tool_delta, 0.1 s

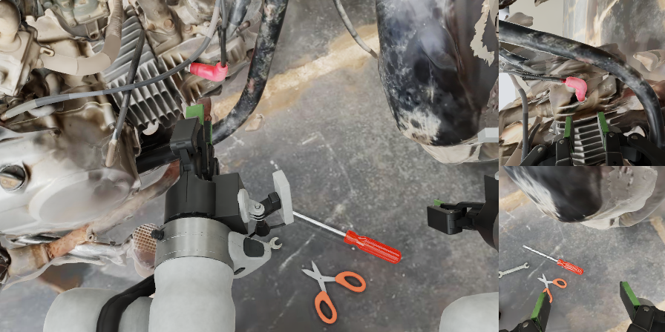R 308 788 250, -4 88 47, 99 -1 10, 88. L -66 702 336, -2 24 97, 22 95 -23, 33. Camera 1183, 0 93 36, 100 0 0

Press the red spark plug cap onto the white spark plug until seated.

L498499480500499500499
